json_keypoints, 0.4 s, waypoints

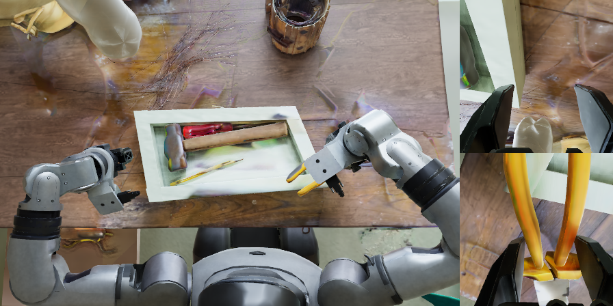R 231 -159 126, -8 8 -99, 82 58 -2, 40. L 223 274 124, 26 2 -96, -21 98 -4, 49. Camera 145 -1 858, 12 6 -99, 2 -100 -6
{"right": {"points": [241.2, -168.7, 244.9, 206.5, -176.6, 126.4, 255.6, -142.0, 124.9]}, "left": {"points": [191.4, 271.8, 239.7, 215.6, 307.5, 122.5, 230.1, 240.1, 125.3]}}

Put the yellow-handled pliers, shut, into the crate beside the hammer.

{"right": {"points": [239.4, -138.4, 248.1, 222.4, -133.1, 129.0, 239.5, -122.7, 128.7]}, "left": {"points": [195.5, 288.2, 246.9, 216.9, 323.9, 129.2, 230.7, 256.2, 131.4]}}
